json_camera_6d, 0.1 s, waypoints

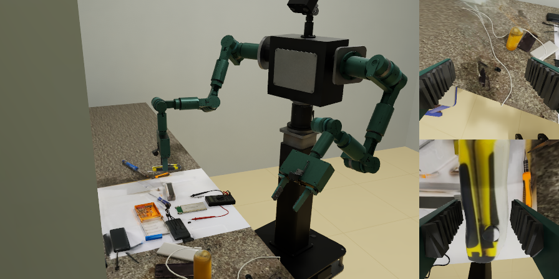R -218 128 1949, 1 94 34, -23 -33 91, 51. L 241 195 1275, -58 80 -19, -63 -28 73, 80. Base. Camera 886, 0 -94 -34
{"right": {"position": [-0.218, 0.128, 1.949], "rotation": [-0.972, 0.090, -0.217, -0.235, -0.333, 0.913], "gripper": 0.051}, "left": {"position": [0.241, 0.195, 1.275], "rotation": [-0.527, -0.537, -0.659, -0.626, -0.279, 0.728], "gripper": 0.080}, "base": [0.000, 0.000, 0.000]}

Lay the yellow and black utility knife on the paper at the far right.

{"right": {"position": [-0.218, 0.128, 1.949], "rotation": [-0.970, 0.092, -0.225, -0.243, -0.325, 0.914], "gripper": 0.011}, "left": {"position": [0.241, 0.195, 1.275], "rotation": [-0.528, -0.537, -0.658, -0.625, -0.280, 0.729], "gripper": 0.080}, "base": [0.019, -0.003, 0.010]}
